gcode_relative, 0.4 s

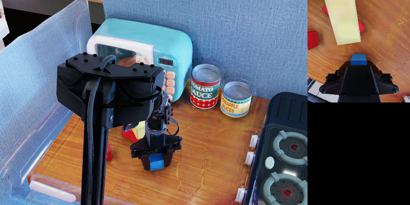R 305 38 22, -1 0 -100, 61 -80 -1, 29. Camera -166 -163 672, 66 29 -69, 40 -92 0

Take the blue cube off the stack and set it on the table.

G91 G1 X-0.2 Y-2.0 Z0.0 A0.0 B-0.1 C0.0 S51.2
